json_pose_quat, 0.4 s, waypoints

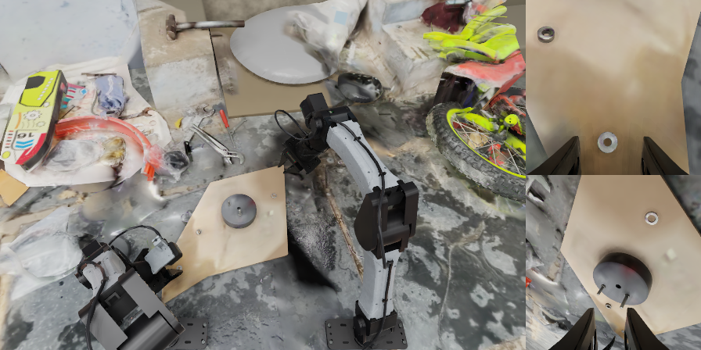R 400 -47 173, 8 49 -87, -64 -64 -43, 20. L 158 250 45, 41 -55 -72, -80 -60 0, 40. Camera -133 35 907, 57 -2 -82, 0 -100 3
{"right": {"position": [0.400, -0.047, 0.173], "rotation": [0.253, -0.905, 0.338, 0.049], "gripper": 0.020}, "left": {"position": [0.158, 0.250, 0.045], "rotation": [0.167, 0.831, -0.414, 0.332], "gripper": 0.040}}

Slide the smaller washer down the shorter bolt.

{"right": {"gripper": 0.022}, "left": {"position": [0.164, 0.250, 0.030], "rotation": [0.175, 0.827, -0.408, 0.344]}}
